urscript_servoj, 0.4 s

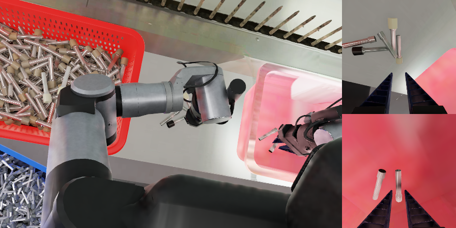R joints -27 -66 56 -92 -64 56 -26, 243 -358 31, 0 0 -100, -52 -85 0, 28. L joints -48 20 -63 -90 46 74 -20, 273 -60 87, 3 -23 -97, 62 -76 20, 30. Camera 98 208 966, 18 -18 -97, 16 -96 21
servoj([-0.4665, -1.1541, 0.9754, -1.5980, -1.1135, 0.9744, -0.4564]) # right
rq_move(185) # right
servoj([-0.8319, 0.3426, -1.0941, -1.5680, 0.8045, 1.2939, -0.3555]) # left
rq_move(182) # left

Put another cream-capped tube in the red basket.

servoj([-0.4690, -1.2096, 0.9612, -1.6779, -1.1283, 0.9997, -0.4259]) # right
rq_move(180) # right
servoj([-0.8072, 0.2512, -1.1357, -1.3577, 0.7589, 1.1554, -0.2932]) # left
rq_move(181) # left
